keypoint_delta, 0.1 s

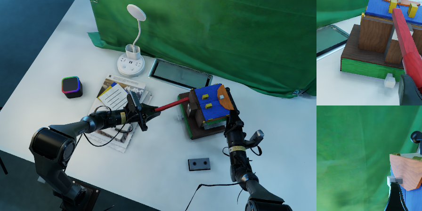R 286 879 358, 2 16 99, -1 99 -16, 45. L -8 880 382, 92 28 29, 34 -16 -93, 16. Camera 1020, 0 91 42, 100 0 0

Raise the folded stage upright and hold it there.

R518521498513508502512516493 L488511496494512506507504477
